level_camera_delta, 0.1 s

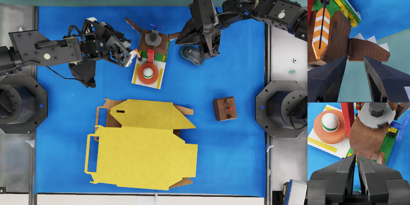R 84 574 194, -71 69 -15, -21 0 98, 0. L -86 571 200, 38 84 40, -77 5 64, 21. Camera 722, 0 100 2, 100 0 0

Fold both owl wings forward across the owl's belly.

R528524500499504505501 L502511493500498485495
